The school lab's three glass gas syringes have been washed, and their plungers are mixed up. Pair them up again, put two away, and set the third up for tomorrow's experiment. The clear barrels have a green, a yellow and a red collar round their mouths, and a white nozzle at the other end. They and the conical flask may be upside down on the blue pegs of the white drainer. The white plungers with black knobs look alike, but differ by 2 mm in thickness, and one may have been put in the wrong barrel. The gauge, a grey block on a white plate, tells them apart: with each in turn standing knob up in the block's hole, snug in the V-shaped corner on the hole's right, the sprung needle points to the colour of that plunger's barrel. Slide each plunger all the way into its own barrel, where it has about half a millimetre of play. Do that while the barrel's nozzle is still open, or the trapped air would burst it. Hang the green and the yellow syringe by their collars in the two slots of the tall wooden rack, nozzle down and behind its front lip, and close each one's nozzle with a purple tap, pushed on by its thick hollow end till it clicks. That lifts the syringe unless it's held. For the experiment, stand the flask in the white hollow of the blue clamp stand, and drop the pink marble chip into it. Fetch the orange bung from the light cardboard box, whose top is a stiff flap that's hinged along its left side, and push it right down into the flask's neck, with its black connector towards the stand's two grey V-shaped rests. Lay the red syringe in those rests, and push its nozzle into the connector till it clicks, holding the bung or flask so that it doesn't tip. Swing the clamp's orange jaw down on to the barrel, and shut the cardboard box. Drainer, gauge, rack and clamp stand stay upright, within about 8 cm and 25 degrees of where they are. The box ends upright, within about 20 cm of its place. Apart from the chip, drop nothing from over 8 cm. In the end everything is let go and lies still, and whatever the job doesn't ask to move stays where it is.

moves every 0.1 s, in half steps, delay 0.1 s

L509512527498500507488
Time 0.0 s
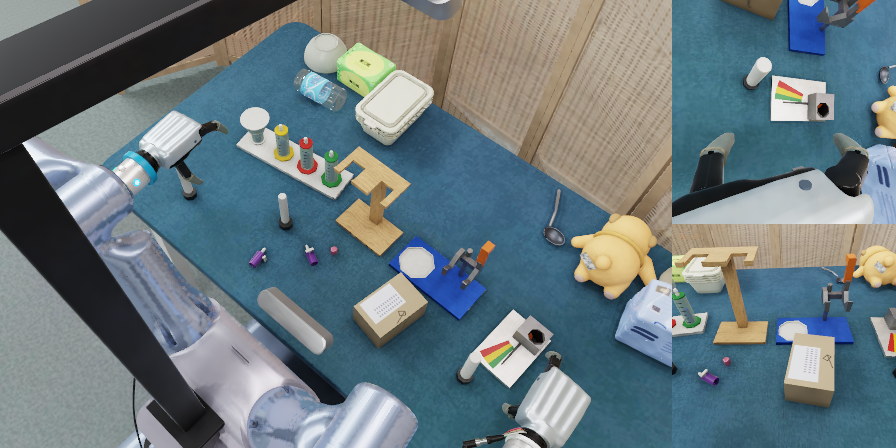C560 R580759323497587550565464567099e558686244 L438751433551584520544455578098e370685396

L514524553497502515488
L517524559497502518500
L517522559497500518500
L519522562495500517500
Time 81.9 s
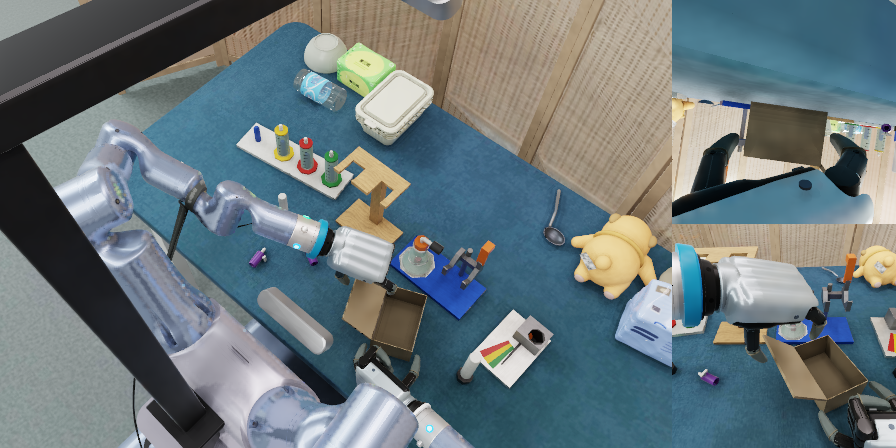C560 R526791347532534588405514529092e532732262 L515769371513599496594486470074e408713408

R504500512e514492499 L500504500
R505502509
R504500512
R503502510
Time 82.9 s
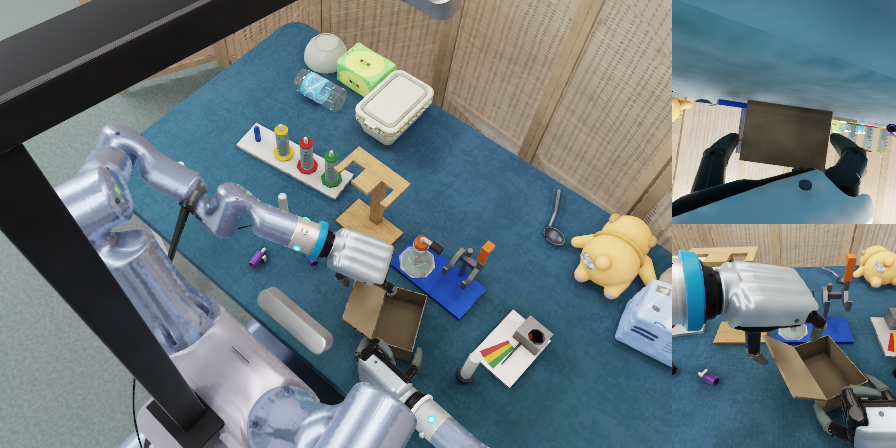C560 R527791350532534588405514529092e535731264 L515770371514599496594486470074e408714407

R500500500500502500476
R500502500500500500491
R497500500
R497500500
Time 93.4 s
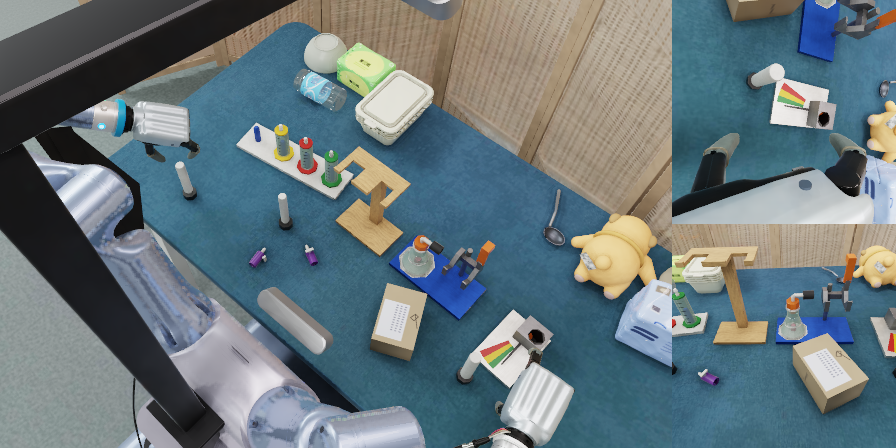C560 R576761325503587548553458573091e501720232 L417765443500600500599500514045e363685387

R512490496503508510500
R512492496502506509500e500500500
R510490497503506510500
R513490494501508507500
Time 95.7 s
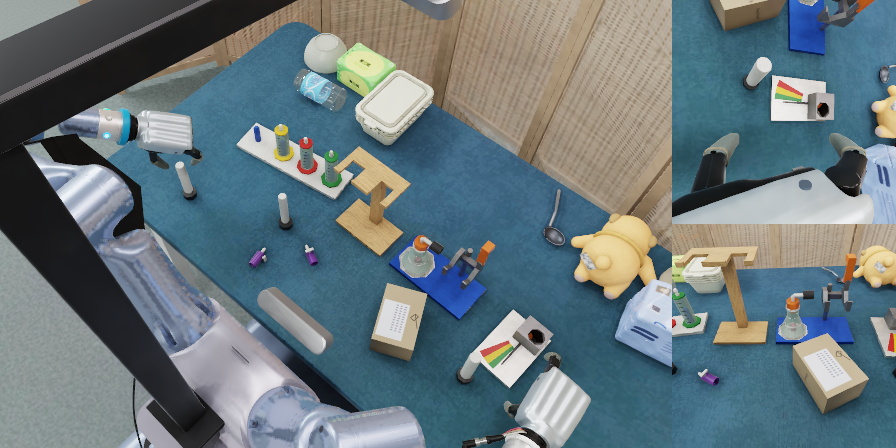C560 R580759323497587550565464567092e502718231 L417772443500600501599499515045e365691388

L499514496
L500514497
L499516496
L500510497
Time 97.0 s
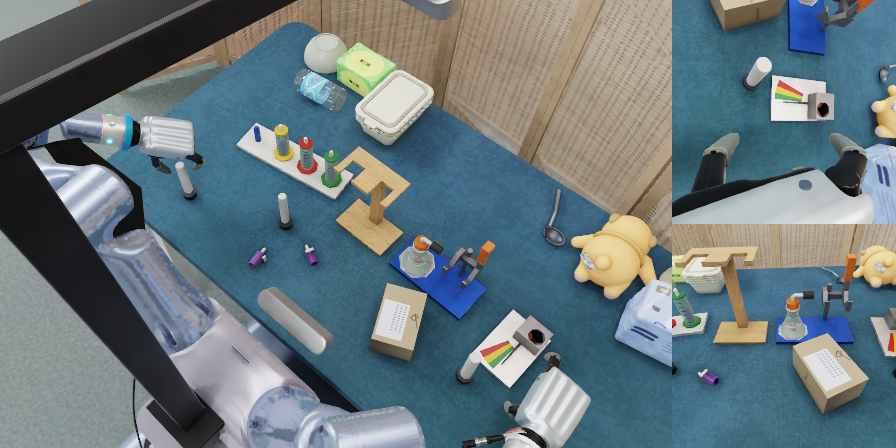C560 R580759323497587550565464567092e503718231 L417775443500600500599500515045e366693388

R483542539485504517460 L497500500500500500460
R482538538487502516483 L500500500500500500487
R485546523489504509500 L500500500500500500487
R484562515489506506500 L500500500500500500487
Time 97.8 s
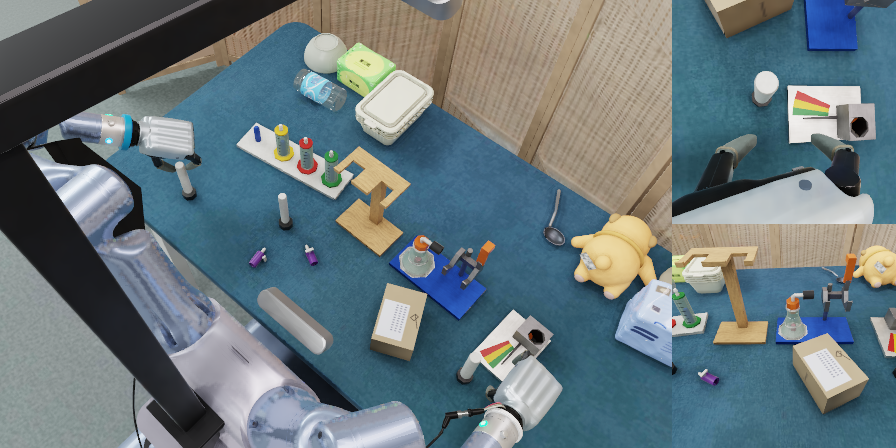C560 R575776331489592537573482566055e504724237 L417775443500600500599500515019e366693388

R469542510483512501500
R480506504488512489500e444516532 L502476499497498500490
R484486493487516474500e427508531 L502450499493498498490
R480464501494512467500 L514452491481496495490
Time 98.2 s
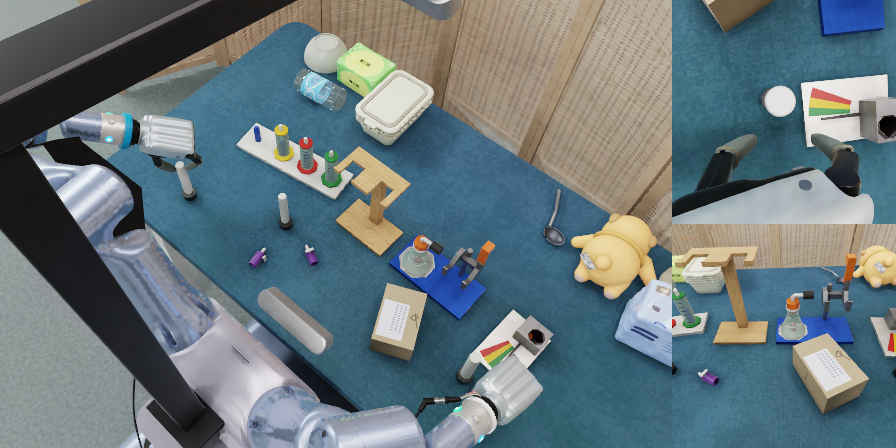C560 R569782331497596527578486560055e495728243 L418772442501600498599500515019e366692388

R484448503499506460500 L531464480468494492490
R479440509504500461500 L547476469468496492490
R473440514507496461500 L554480464471496493490
R479460509503494472500e548490467 L540488473479498494490
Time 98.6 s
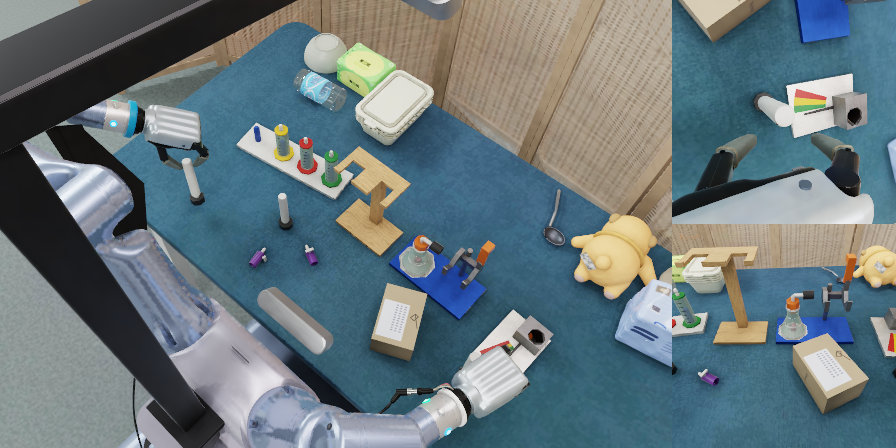C560 R565771333520593531576465555055e487726244 L425766437507597476598498520019e367687391

R476466509508492481500e556492468 L538490474481498495490
R468460511513490482500 L549490465475496495490
R466460512512490480500 L554490464478496495490
R466462512513490484500 L553492467478496495490
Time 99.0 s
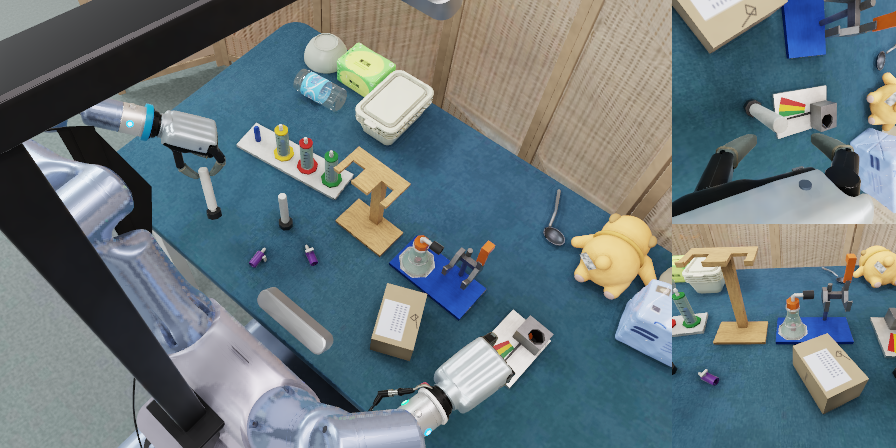C560 R560763335532586540566450555055e495724238 L434764429511591460597498522019e368686393

R463462512516488487500 L555492463478498495490
R460462511517486486500e540496489 L559492462478498495490
R474478506510490490500e535500495 L537494475485498497490
R474478506511490494500 L538496477486498496490
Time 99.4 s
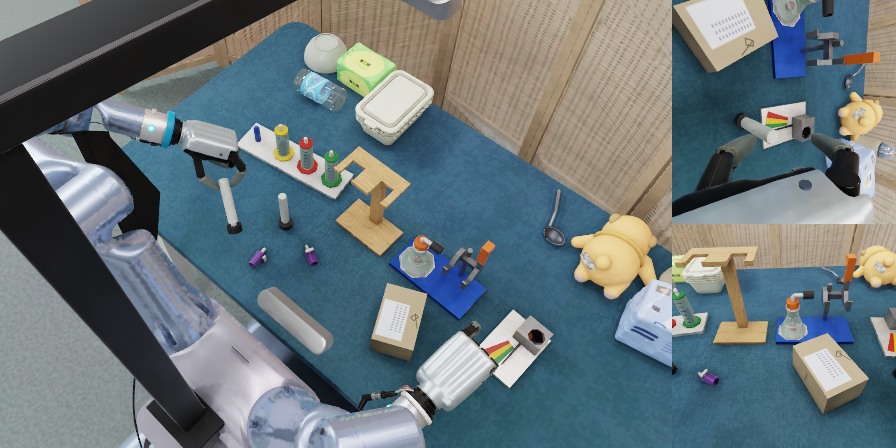C560 R553755337536578551557438554055e500723236 L445762422515583446597499524019e369686395

R467470506516488495500 L550496467479496496490
R459466507517486492500 L561492458475498495490
R473478504511490494500 L540496476485500497490
R470472501510490497500 L540496476485498497490
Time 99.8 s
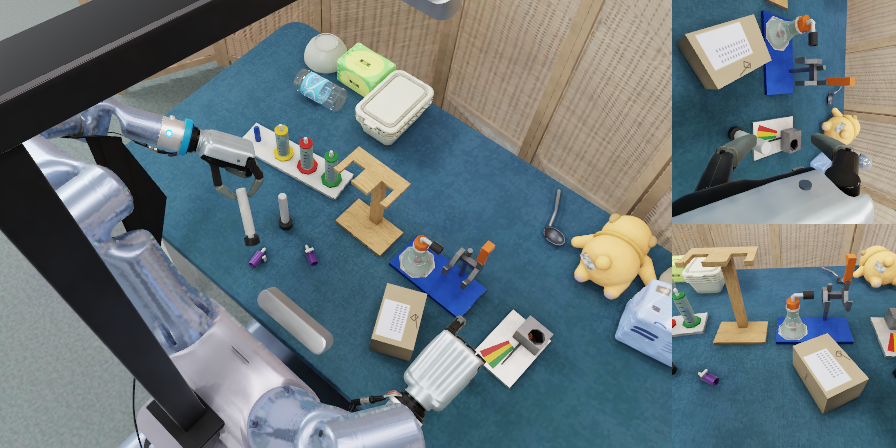C560 R546750338534571562551431551055e504723235 L454761415518574435597500526019e372688398

R460460499515486496500 L553494467479496496490
R455452498516484495500e524490491 L563492460476498496490
R470470498510490497500 L541496474485500497490
R473476499511490501500 L541496474485500497490e512522506
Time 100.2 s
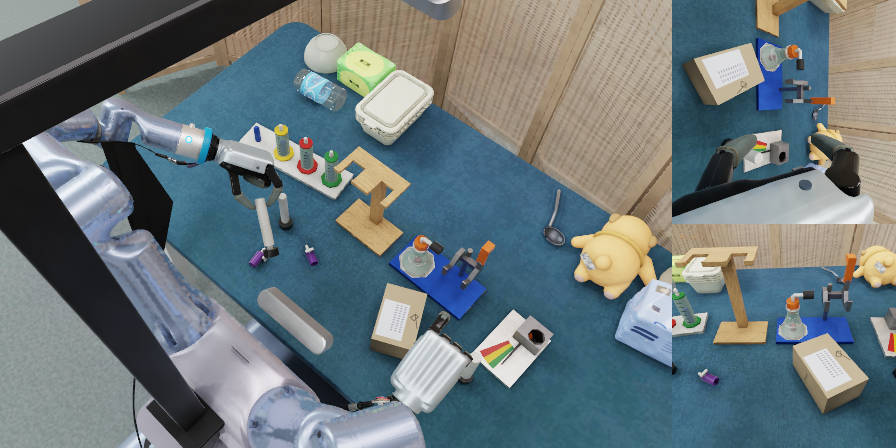C560 R539742338529564571545425549055e507721234 L464760409520564426596502527019e375690400

R469470497516486500500 L553494467477496498490e519528508
R465468495517484499500 L563492460478498495490
R476480496512490498500 L538496474485500497490
R489498506507492499500 L540496476485500497490
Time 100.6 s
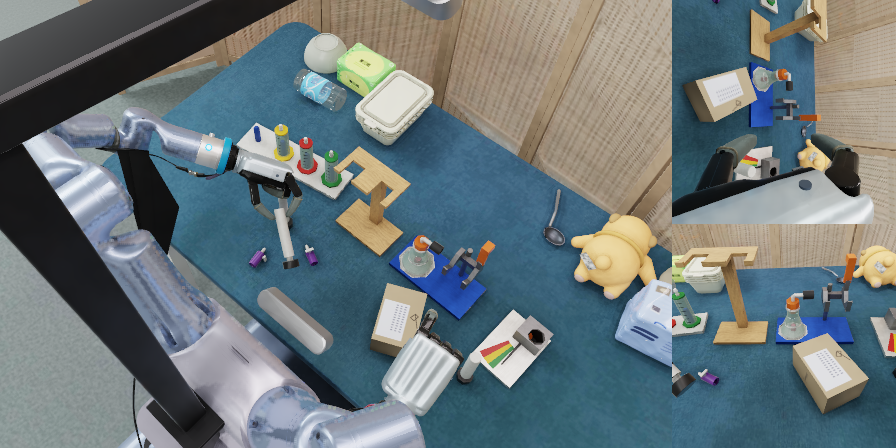C560 R534737337522556580541420544055e511721233 L474759402522552417596504528019e378695402

R495506517508490501500 L553494470477496498490
R498508520511492501500 L563492460475498497490
R500504513508496501500 L538494474485500497490
R501500504 L538494474483498498490
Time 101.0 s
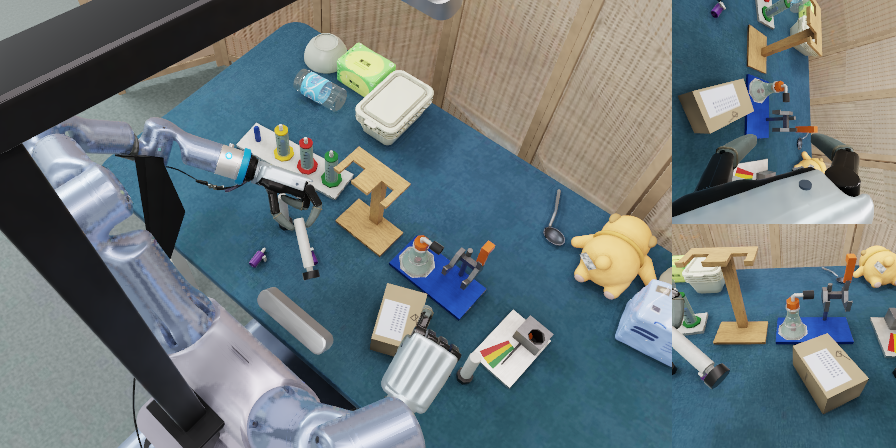C560 R532738340517551584539418542055e513723236 L484758396523540411596507528019e384699405

L552492468476496499490
L561490458475498497490
L563490460473498499490
L561490461473498499490
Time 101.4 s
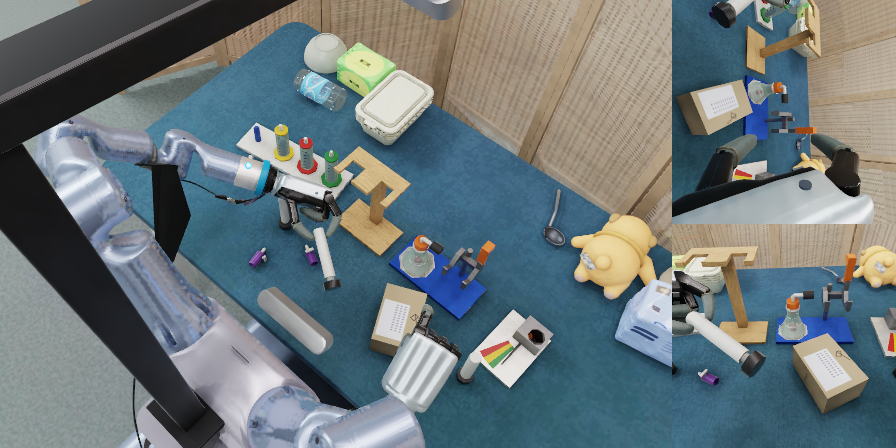C560 R533738340517551585539418542055e514723237 L494756389525524406595511529019e389704406

L558490463475498497490
Re513500503 L558490463473498499490
Re513500503 L559488462472498500490
L555488463473498499490
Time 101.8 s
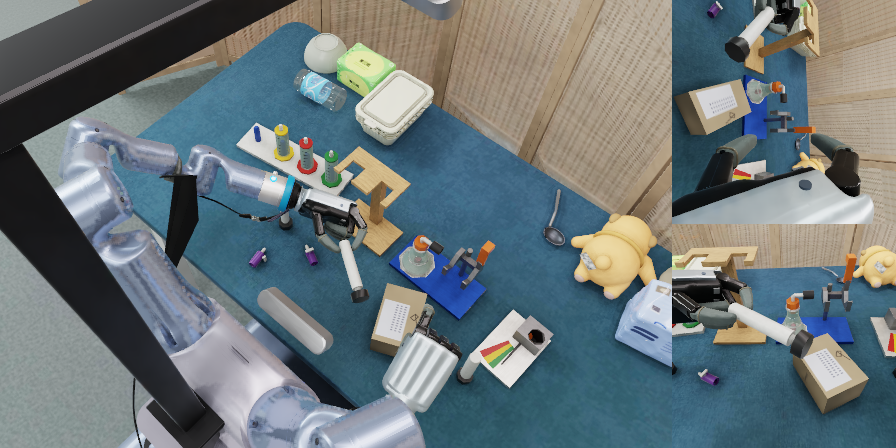C560 R533738340517550585539418541055e514724237 L506754382527505404595516527019e398710407

L555488463473496499490
L553490467473496499490
L547488469476498499490
L529492482484498500490
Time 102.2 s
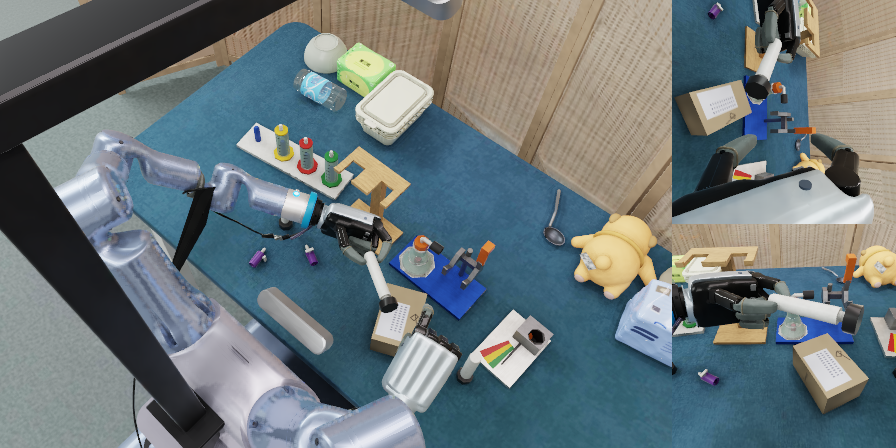C560 R533738340517550585539418541055e515724237 L517752375529487405594520526019e406716405

L523494484487498500490
L523496487487498500490
L523492484487500500490
L518492488490498500490
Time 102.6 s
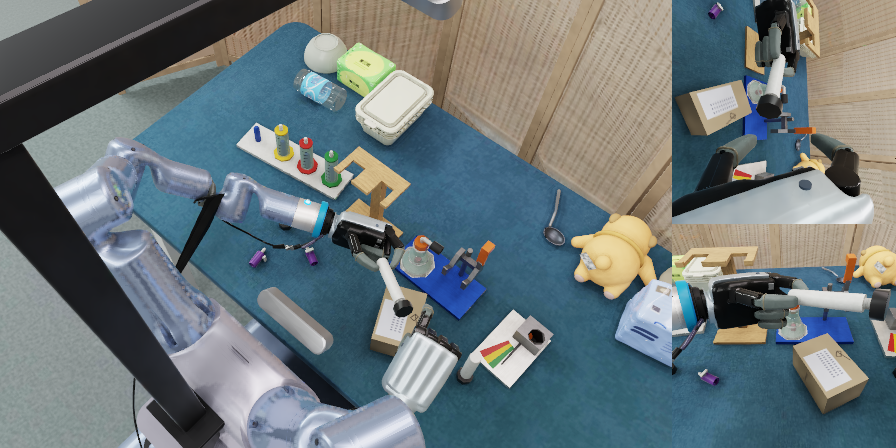C560 R533738340517550585539418541055e515724237 L522751371530478407594523525019e410719404

L515494490492498499490e508514488
L513496494492498499490
L512496496
L512494493494500499490
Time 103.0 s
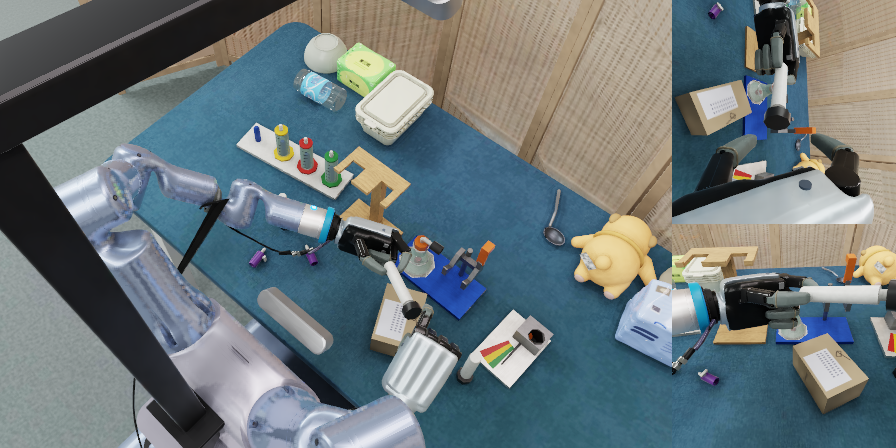C560 R533738340517550585539418541055e515724237 L525750369531473409594524524019e412721402

L512494493492500499490
Re513500503 L509496495
Re513500503 L506496498
L503496500
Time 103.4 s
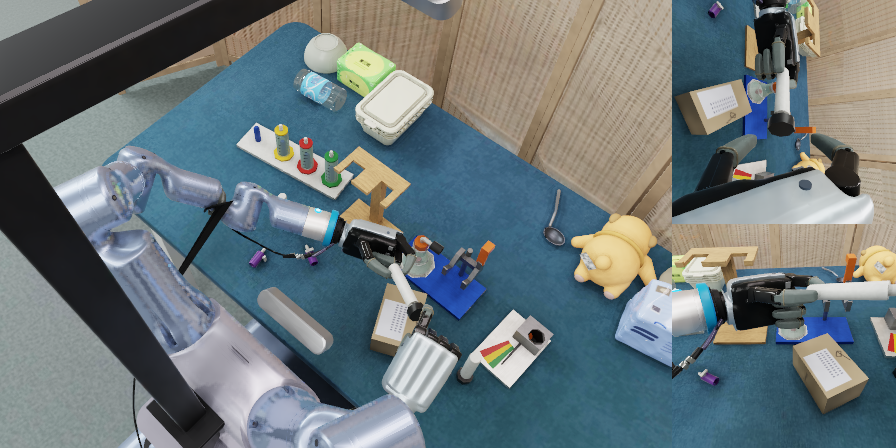C560 R533738340517550585539418541055e516724238 L526750368530470410594525523019e414722402

hold
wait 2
R502508512
R501514520
R502512522503502500500
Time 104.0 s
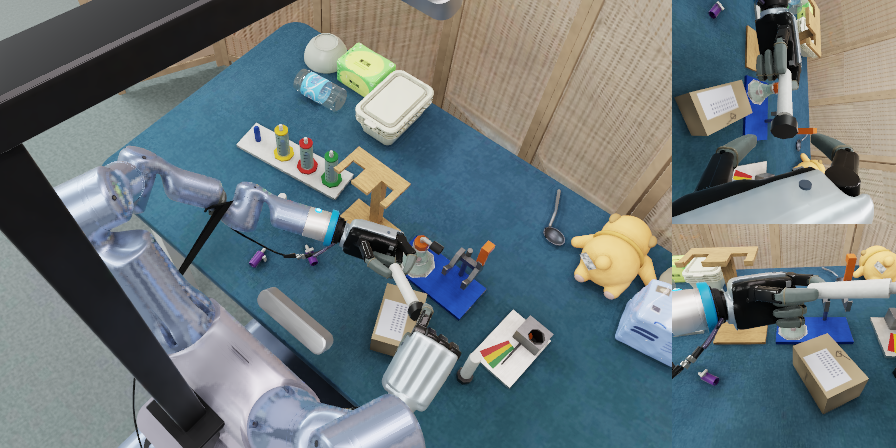C560 R533739341517551585539418541055e516725239 L527749368530470410594525523019e414722402

R503506516
R503504513
R503504513
R503506513
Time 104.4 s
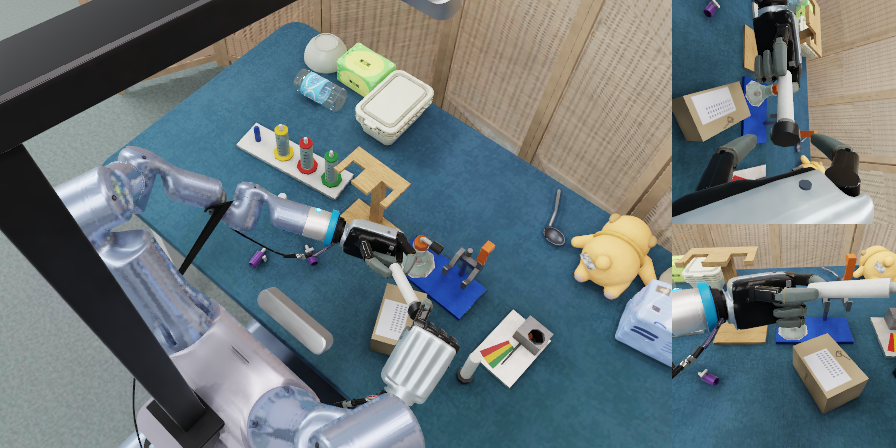C560 R533741344517550585539417540055e516727242 L527749368530470410594525523019e414722402

R503506513
R504506515
R503504510e514506514
R501502504e513504510
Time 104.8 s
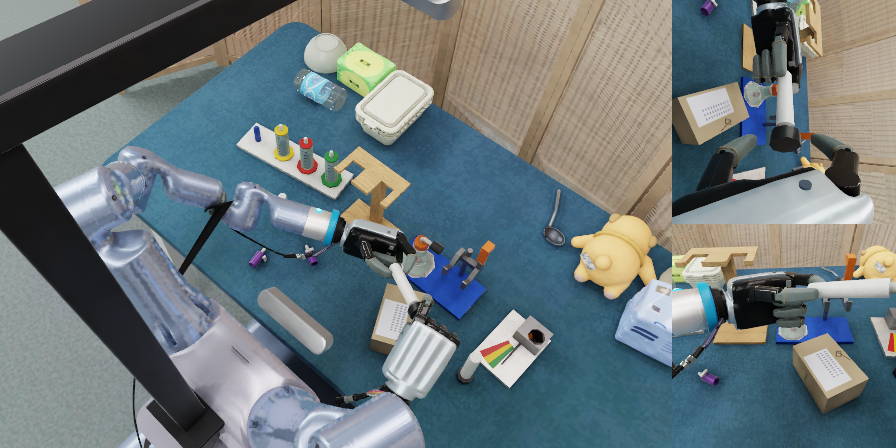C560 R534742347517550585539417540055e516729244 L527749368531470410594525523019e414722402

hold
hold
hold
R498500501500500500460
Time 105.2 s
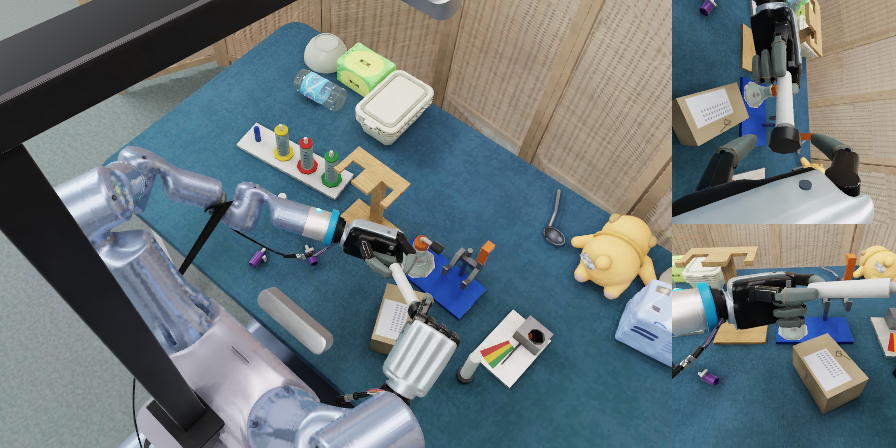C560 R534742347517550585539417540055e517729245 L527749368531470410594525523019e414722402

R500500500500500500460
R500500500500500500476
R500500500500500500476
R500500500500500500476
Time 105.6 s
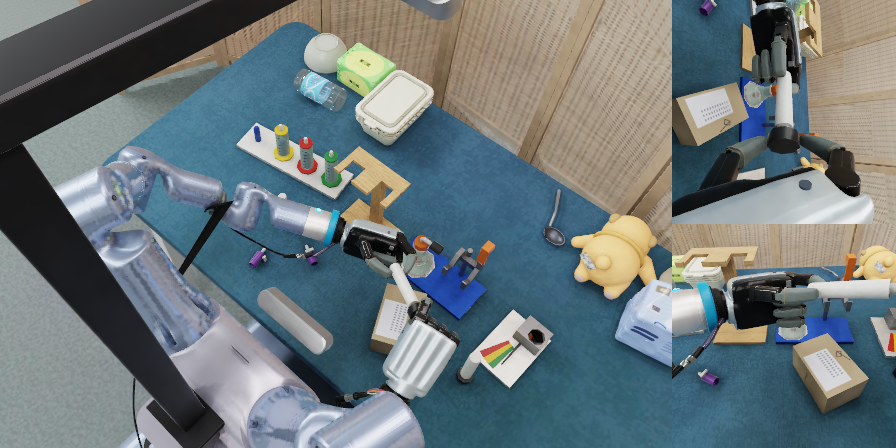C560 R534742347517550585539417540031e517729245 L527749368531469410594525523019e414722402

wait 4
L500500500500500500528
L500500500500500500528
L500500500500500500515
L500502500500500500505
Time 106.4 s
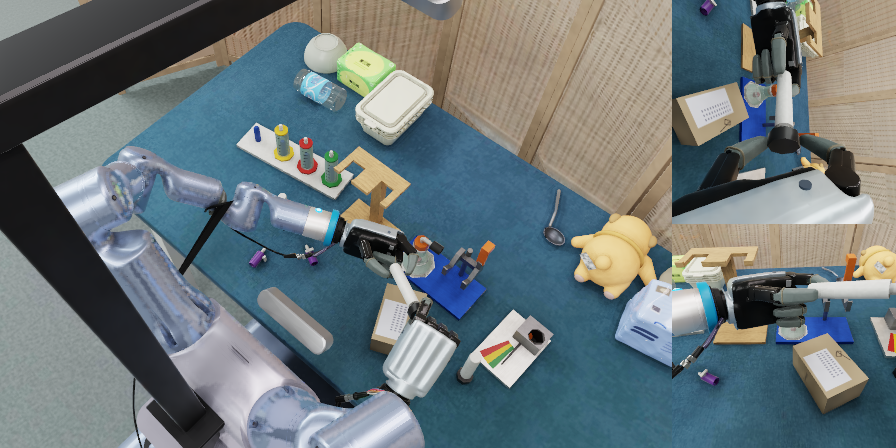C560 R534742347517550585539417540031e517729245 L527749368531469410594525523032e414722401

hold
hold
hold
L490508526
L482518554
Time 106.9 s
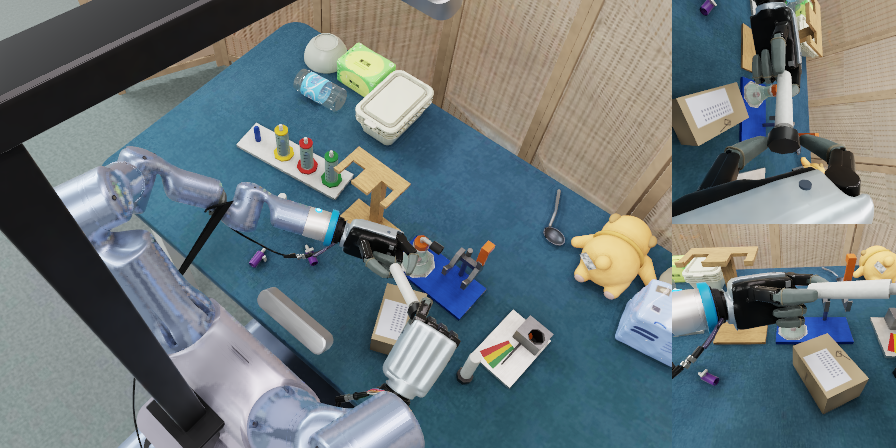C560 R534742347517550585539417540031e517729245 L526750369530469410594525523033e414722402

L486516543
R506494482493498498490 L479518528510496500500
R514488463485498494490 L466524528517492499500
R525494464478496492490 L448532532523486500500
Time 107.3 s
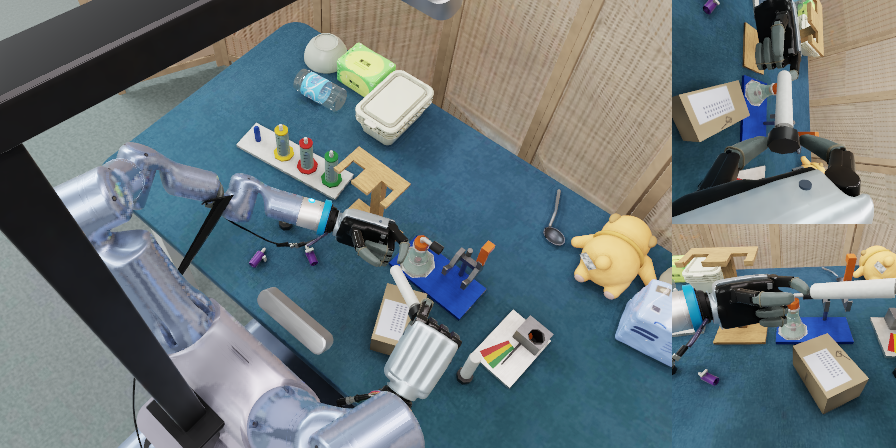C560 R535741345518552584538418543031e519726242 L522753377532473409594523526033e412721402

R532500476472494491490 L438532522526484500500
R530502483475496492490 L444528514520486502500
R534502491478496492490 L444526517517486502500
R542504497475496492490 L436524516521486501500
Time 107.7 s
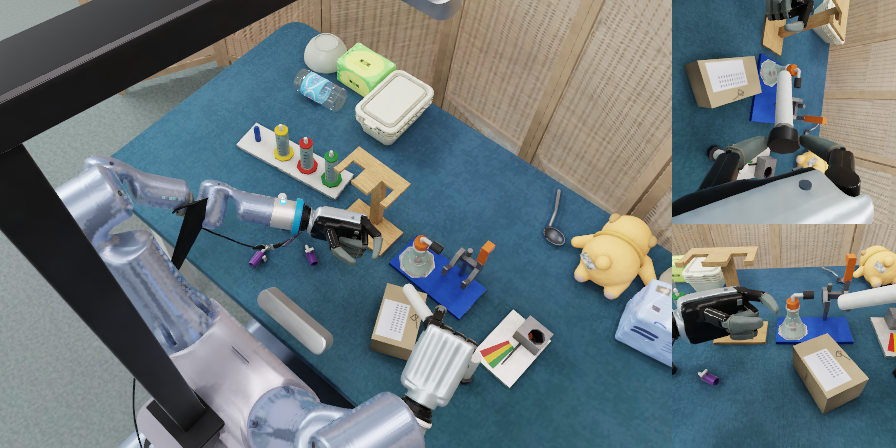C560 R540741340519564574532425557031e526716234 L511759380540488409591517538033e399722396

R544502498476496489490 L434526517520484502500
R548504502476494489490 L433522518520484502500
R556506509474494490490 L431518520521484504500
R556506509477496490490 L434514520520484502500
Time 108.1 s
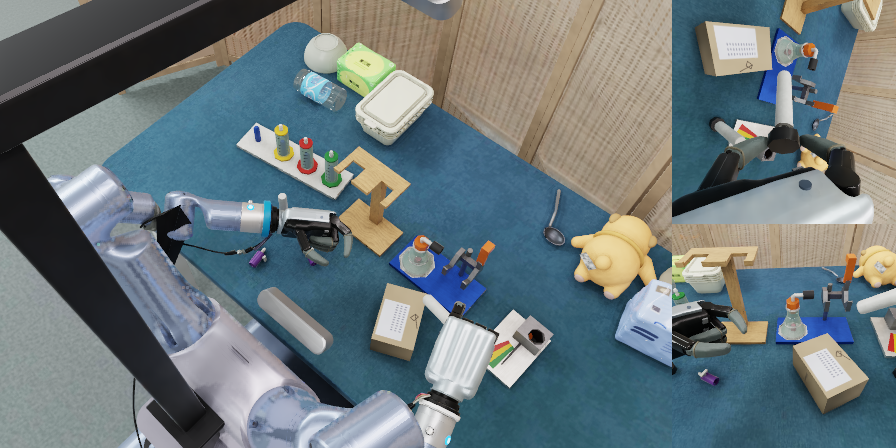C560 R550742341521575563525434571031e534707231 L498763383550503413586510550033e386722386

R558506512477496490490 L436512523520484502500
R565508517473496489490 L433508526519484505500
R561504518477496490490 L442504524518486506500
R559506519478496489490 L446502526519486505500
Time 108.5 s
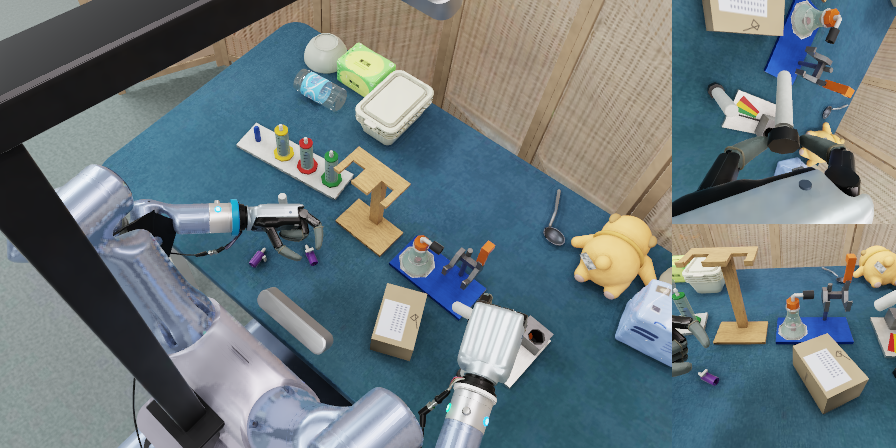C560 R562743343526583549518446582031e543698233 L485765388559516421580504560033e376719375

R565510520476496489490 L446498528521484506500e469484443
R562508519477496490490 L449496529518484506500
R562510519477496488490 L451494532519486508500
R566514521474496487490 L451490535522484508500
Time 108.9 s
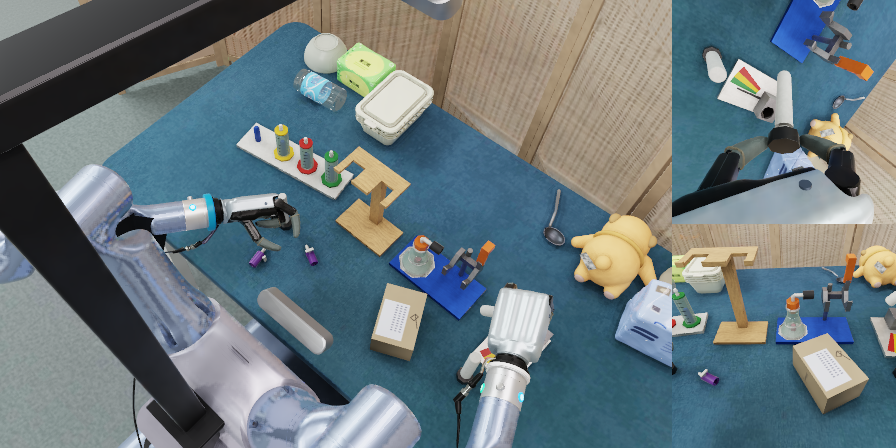C560 R575745347531588535512459591031e552691238 L475764393566530431573497568033e370715364

R559512519478496489490 L457492532519486508500
R556512519477496488490 L456490535519484511500
R562520519470498485490 L451486542523482512500
R544514516480498491490 L463490530518486509500
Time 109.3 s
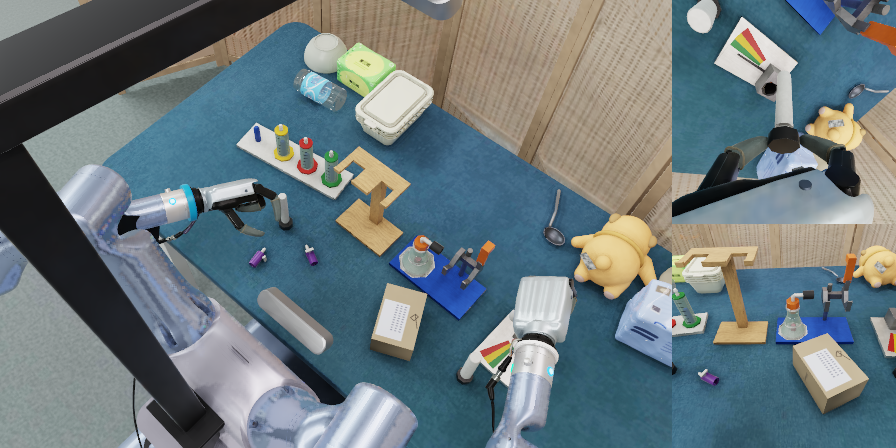C560 R588749351539590520506476597031e559685245 L467761401571544444566490575033e366711356

R533518512480498491490e518488532 L464490532519486511500
R539530510469498484490 L458482544524484514500
R523518510481500495490 L471488531515488509500
R508528504489500499490 L470490530516488510500
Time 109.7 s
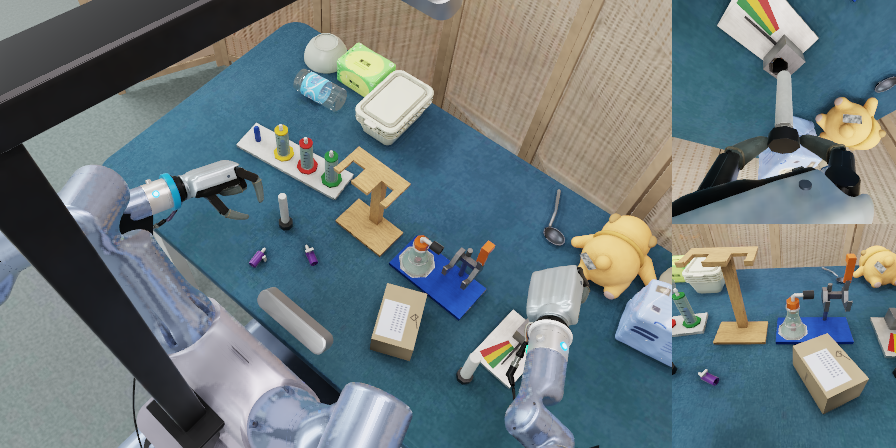C560 R596753354548588505503493600031e564681254 L459758408572556459559483579033e365708347

R506550498487498493490 L461484541525484515500
R500536500490498498490 L458480550528480516500
R497512503 L459482548527480517500
L459484548527482517500
